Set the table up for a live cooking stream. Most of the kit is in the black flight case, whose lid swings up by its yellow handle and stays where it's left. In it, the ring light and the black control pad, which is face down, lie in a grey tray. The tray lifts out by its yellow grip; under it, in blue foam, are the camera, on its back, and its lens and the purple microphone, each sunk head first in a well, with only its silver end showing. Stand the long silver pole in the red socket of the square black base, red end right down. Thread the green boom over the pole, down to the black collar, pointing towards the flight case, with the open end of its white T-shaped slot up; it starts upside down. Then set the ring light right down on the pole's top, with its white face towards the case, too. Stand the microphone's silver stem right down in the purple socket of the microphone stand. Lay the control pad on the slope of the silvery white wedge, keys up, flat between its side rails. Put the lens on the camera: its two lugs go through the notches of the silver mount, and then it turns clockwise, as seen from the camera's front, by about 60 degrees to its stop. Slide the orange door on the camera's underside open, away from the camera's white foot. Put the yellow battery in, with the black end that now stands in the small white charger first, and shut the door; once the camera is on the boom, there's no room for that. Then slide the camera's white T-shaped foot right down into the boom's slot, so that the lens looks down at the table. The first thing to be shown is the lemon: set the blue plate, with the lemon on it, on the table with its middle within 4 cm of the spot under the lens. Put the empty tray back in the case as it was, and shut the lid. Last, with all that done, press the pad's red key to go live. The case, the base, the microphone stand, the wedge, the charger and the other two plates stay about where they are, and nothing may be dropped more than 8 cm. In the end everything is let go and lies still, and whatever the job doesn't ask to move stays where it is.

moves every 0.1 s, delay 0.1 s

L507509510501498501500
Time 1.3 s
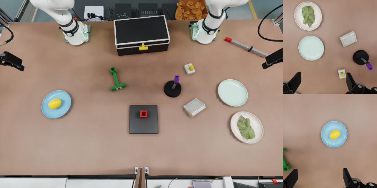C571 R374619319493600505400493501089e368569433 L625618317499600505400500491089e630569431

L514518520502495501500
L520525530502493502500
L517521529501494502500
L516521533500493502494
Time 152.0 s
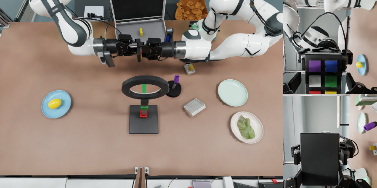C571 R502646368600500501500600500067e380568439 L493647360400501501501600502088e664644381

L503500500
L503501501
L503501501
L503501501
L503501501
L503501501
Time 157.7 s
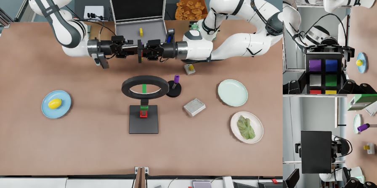C571 R491649367600503500497600499085e376567442 L496647358400502499502600501066e667644382

R454487502500498503500 L519499506505499497490
R451486498500498508500 L518499504511496494490
R450487496499497514500 L517500500516492490490
R462488496499498512500 L513501501514493490490
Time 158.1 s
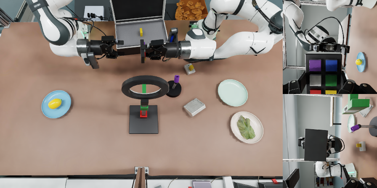C571 R480649366599511503489599497085e371566446 L499645357400502497501600508066e669642384

R462488494498499514500 L512503500515491487490
R460491494497498517500 L513505498517490485490e494411523
R468493494498499514500 L512507497513491487490e495424522
R465490490498499515500 L514508495514490485490e493420529
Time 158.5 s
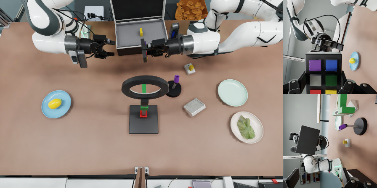C571 R468648365596528506473596493085e366566453 L500642356401510491507597524066e669628386

R461491489497498518500 L516508493516488484490
R469492489498499514500 L515508495513490487490
R467489487498500515500 L515508494514489486490
R463492487497499518500 L516510493516488486490
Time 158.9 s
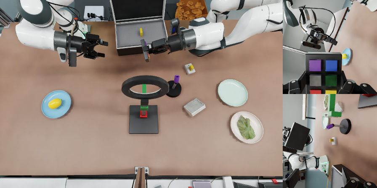C571 R458648363589544508456589489085e363566458 L502641354403521486515591538066e666610392

R470493489498499514500 L514511494514490488490
R467491488498499515500 L515510493515490487490
R463492489498498518500 L515511490517489485490
R470493492499499514500 L514510490514490487490
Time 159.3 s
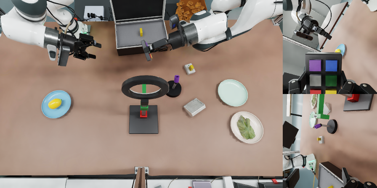C571 R447648359579560508441579484085e362566461 L504641353407532482519584552066e664597400

R468490492499498515500 L514508486515489486490
R464492493499497518500 L514508484517487485490
R471492495500498514500 L512508485514489488490
R468491494499498515500 L513507483515487487490
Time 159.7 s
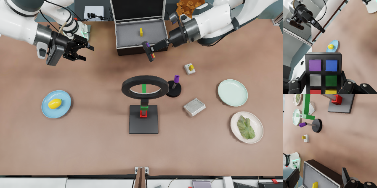C571 R436648355565575507427565479085e362566463 L507640352413545481522572566066e660585412

R463492494499497518500 L514509482517486486490
R469493496500498515500 L512509484514488488490
R467491494500498516500 L513508481514486488490
R462493494499498519500 L514508480516485488490
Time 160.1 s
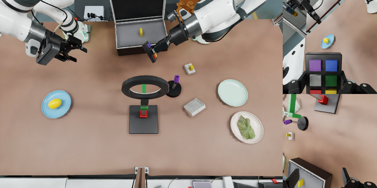C571 R427648353553585506419553475085e362566463 L508639351418554481522561576066e656578420

R469493495500499515500 L513509482514487489490
R467493494500499516500 L514508480514485489490
R461494493499498519500 L515508479516483489490
R468495495500499516500 L513509482513485491490
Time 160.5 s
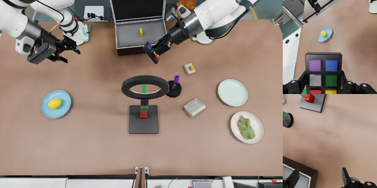C571 R416647351537593504412536470085e363566464 L510638349424562481518549585066e650573428

R466494494500499517500 L514509480514484490490
R462495493500498519500 L515509480516482490490
R469496494500499515500 L514509481513485491490
R466496492500499517500 L515508479513483491490
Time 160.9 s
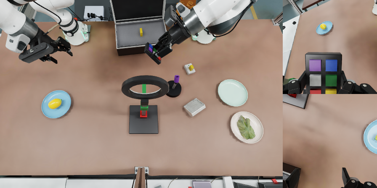C571 R406647349519598501408519466085e364566464 L512638347430569481511536593066e645570433

R460497490500499520500 L515509479515481491490
R468497492500500516500 L514509481512483492490
R481497495502501510500 L516509479513481492490
R491498498503502505500 L518509478514479491490
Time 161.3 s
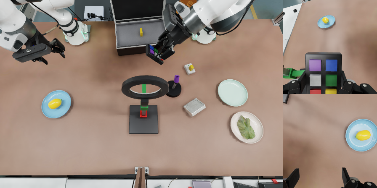C571 R396646346502600497407501463085e365566464 L514636344436575482499523597066e640568437

R495498499503502503500 L520509477515476491490
R496498499503502502500 L522509475515475490490
R496498499503502502500 L522509475515473491490
R497499498503502501500 L523510475515472491490
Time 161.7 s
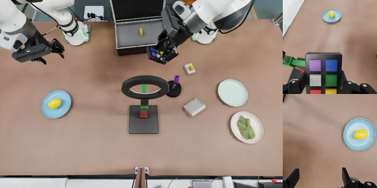C571 R395646346501600498407500463085e366566463 L516636342441579482483509598066e637567438

R498500498 L523510474514471491490
L524510474514471491490
L524510474513470491490
L525510474513470491490
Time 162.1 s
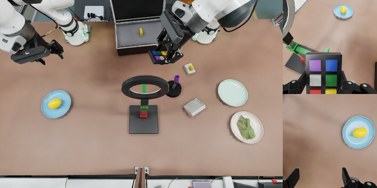C571 R394646345500600500406500465085e366566461 L519635339448584481460496592066e633567439

R501499502 L521510478509477492490
R500499502 L521511478508479492490
R500499502 L521511479508479493490
R500499502 L522511479508479493490
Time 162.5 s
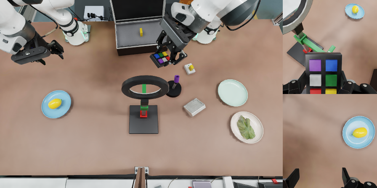C571 R394646345500600501406500465085e366566461 L521634336454587481444488582066e630567440

R500499502 L522511479507479493490
R500499502 L523511479507478493490
R500499502 L523511479507478493490
R500499502 L521511481506482493490
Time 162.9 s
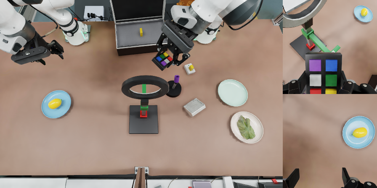C571 R394646345500600501406500465085e366566461 L523634334458589481431482571066e628567440

R500499502 L518511483504487493490
L517511485502490493490
L516512486501492494490
L516512486501493494490
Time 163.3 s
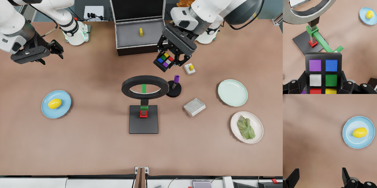C571 R394645346500600500406500465085e366566461 L524634333460590481426481565066e627567440

L516511487501493494490
L513509488501494495490
R500502501 L508506491500496496490
R500502501 L504503495
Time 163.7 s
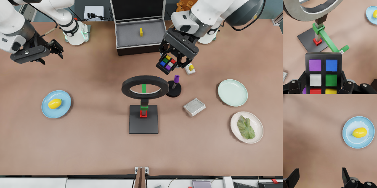C571 R394645346500600500406500465085e366566461 L528637331464591480422483561066e625567439

L501501498
hold
hold
L501499502
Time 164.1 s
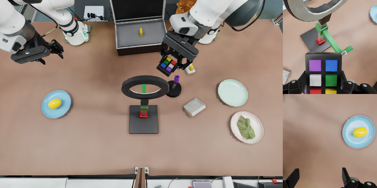C571 R394646346500600501406500465085e366566462 L528637329467592479421485559066e624567439

L500499502
L500499502
L499499503
L499499503
L499499503
L499499503
L503499500503493501490
L507500496506485501490
L511500493508479501490
L512501490508476500490
L512502487507475500490
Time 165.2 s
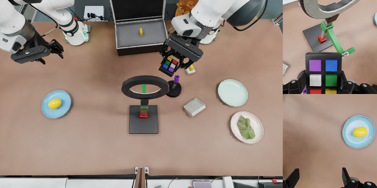C571 R394646346500600501406500465085e366566462 L530637329468593480414480547066e624567439

L511504485507474499490
L511506484506473499490
L512507483506473499490
L512508482505472499490
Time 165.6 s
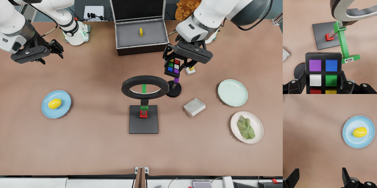C571 R394646346500600501406500465085e366566462 L534637327472594480405476521066e623567439

L513508482505472499490
L513509482504472499490
L513509483504472500490
L513510483503472500490
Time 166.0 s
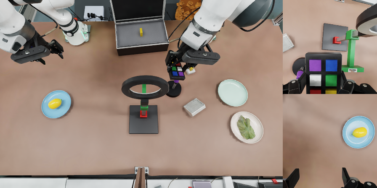C571 R394646346500600500406500465085e366566462 L538639324477595479404475492066e620568438

L514511483503472500490
L514513483503473500490
L514515483502473500490
L514518483501472500490
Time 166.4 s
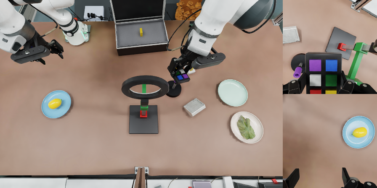C571 R394646346500600500406500465085e366566462 L542642321481596478410474464066e619568438

L514520483500472500490
L513524484499472501490
L512527484499473502490
L512531484498473502490
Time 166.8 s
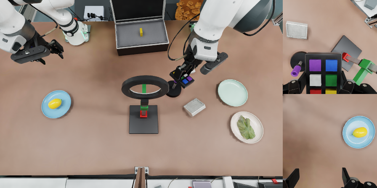C571 R394646346500600500406500465085e366566462 L546646318488596476424475439066e616568437

L513534485497473502490
L513536485496473502490e491503495
L512538486495473503490e491503495
L512541486495474503490
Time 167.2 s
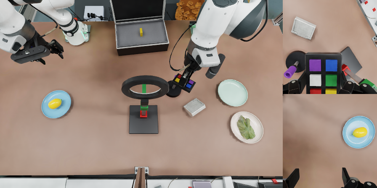C571 R394646346500600500406500465085e366566462 L550654315494596472445473421066e613569437

L514543486494474503490
L515547486494474503490
L515549486493473502490
L517552485493473502490
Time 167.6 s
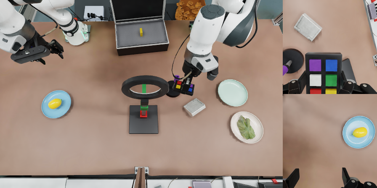C571 R394646346500600500406500465085e366566462 L553665313499594467469468410066e610570436

L518553485492473501490
L514539487493482501490
L514539488493482500490
L514541488493480501490
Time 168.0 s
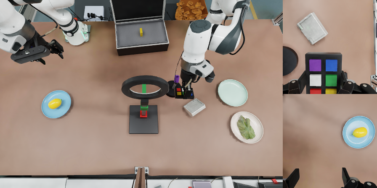C571 R394646346500600500406500465085e366566462 L557679310507592462494462407066e601574434

L513532490494484501490
L514538490494482501490
L516542489493479501490
L513535491494483502490
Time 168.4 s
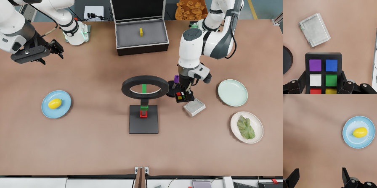C571 R394646346500600500406500465085e366566462 L560687308513591460509459409066e594577433

L514539490494482502490e466523493
L516543489493479502490e460529493
L514535490494483502490
L516539488494482501490
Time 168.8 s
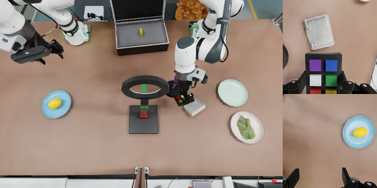C571 R394646346500600500406500465085e366566462 L563696307520589459527455415066e586582432

L516540487494482501490
L513534487495485501490
L513533485496490501490e465535495
L514530484497493501490e469534494
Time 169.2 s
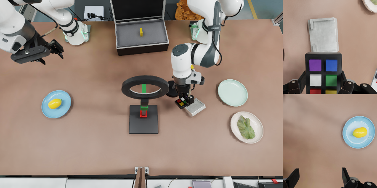C571 R394646346500600500406500465085e366566462 L565706306526588459541452423066e577590431

L516528484497496500490
L517524484497497499490
L516520485497498499490
L516517486e485521493
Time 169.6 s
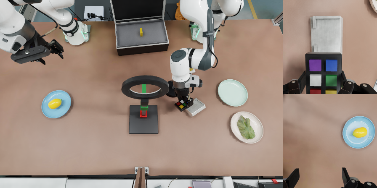C571 R394646346500600500406500465085e366566462 L567712304527587459544451425066e571596430

L515516487e487520493
L516516487
L517515487
L517515487498499499490
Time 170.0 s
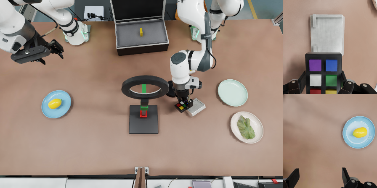C571 R394646346500600500406500465085e366566462 L567715303527587459546451426066e569598430

L516513488
L515511489
L514510490
L513509491
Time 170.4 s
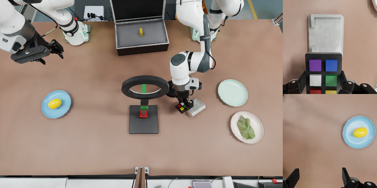C571 R394646346500600500406500465085e366566462 L568716302528586458546450427066e568600429

L511509493
L507507496
L502504498
L499500500
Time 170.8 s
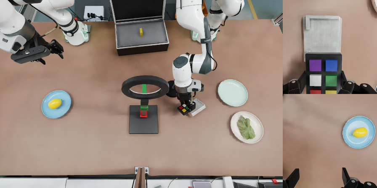C571 R394646346500600500406500465085e366566462 L572718300528586458546449427066e567602427

L498498501
L499498501
L500499502
L500499502
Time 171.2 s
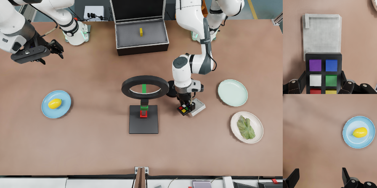C571 R394646346500600500406500465085e366566462 L572719300528586457546449427066e567602427

L500499502
L500499502
L500499502
L500499502
L500499502
L514501509
L525503515
L531504518501499499490
L532504521
L528503520
L523501519
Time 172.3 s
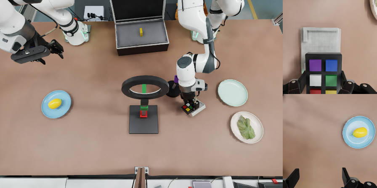C571 R394646346500600500406500465085e366566462 L581721303530586458546449427066e568601427

L519500517e504491508
L515499515e503492508
L511498512
L508500509
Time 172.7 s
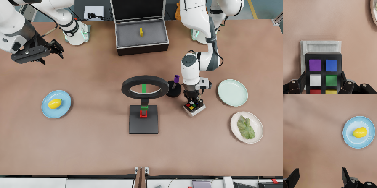C571 R394646346500600500406500465085e366566462 L586722306530586459546449427066e568600428

L506501506
L506503504
L506505503
L505506502
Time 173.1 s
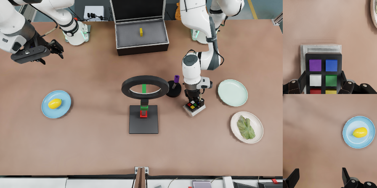C571 R394646346500600500406500465085e366566462 L587723307530586459546449427066e568600428

L504505501
L503504501
L503502500
L502502500
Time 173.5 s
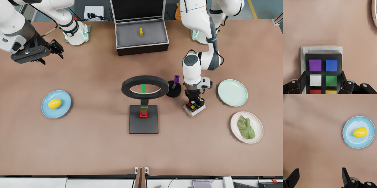C571 R394646346500600500406500465085e366566462 L588724307530586459546449427066e568600427

L502502500
L502502500
L502501501
L502501501
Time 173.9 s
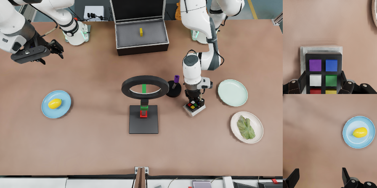C571 R394646346500600500406500465085e366566462 L588724307530586458546449427066e569600427

hold
hold
L498499501
L498499501
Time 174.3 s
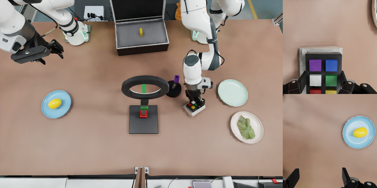C571 R394646346500600500406500465085e366566462 L589724307529586458546449427066e569600427

L499499501
hold
hold
hold
hold
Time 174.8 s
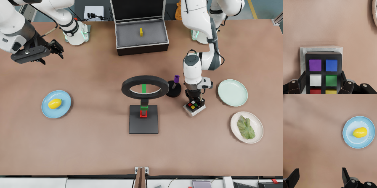C571 R394646346500600500406500465085e366566462 L588724307529586458546449427066e569600427

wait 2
L500502499
L501504498
L502505497
L502506496
L502506494
